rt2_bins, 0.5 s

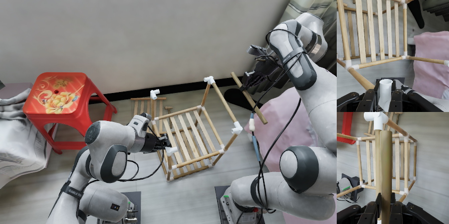R 417 -330 635, -14 42 -90, 20 -87 -44, 18. L 185 42 570, 15 -61 -78, 16 -76 63, 21. Camera -110 50 1338, 52 -3 -86, -6 -100 -1

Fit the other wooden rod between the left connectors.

0 117 184 122 146 135 133 255 128 128 128 128 128 129 255
